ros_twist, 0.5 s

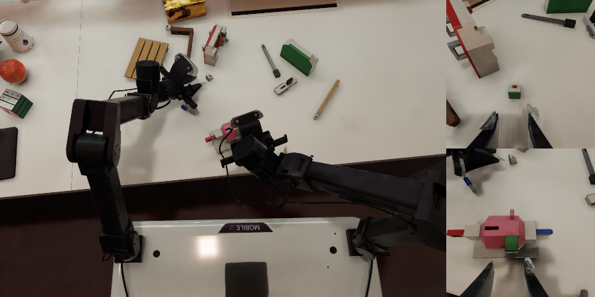R 262 -7 110, 68 24 -69, 33 -94 1, 27. L 482 128 34, 52 -69 -50, -79 -61 2, 29. Camera -36 55 902, 33 0 -95, -3 -100 -1

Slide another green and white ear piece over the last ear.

right_twist: {linear: {x: 0.000, y: 0.000, z: 0.000}, angular: {x: 0.00, y: 0.00, z: 0.00}}
right_gripper: {position: 0.028}
left_twist: {linear: {x: -0.001, y: 0.000, z: -0.001}, angular: {x: 0.00, y: 0.00, z: 0.00}}
left_gripper: {position: 0.030}
